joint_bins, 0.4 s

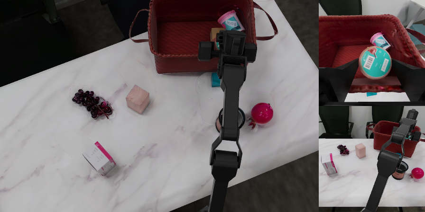R joints -49 134 127 -36 -3 -3, 418 -470 171, 52 -52 -68, -71 -71 0, 70. Camera 111 118 1453, 22 -20 -95, -68 -74 0

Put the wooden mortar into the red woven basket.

127 135 140 118 128 127 86
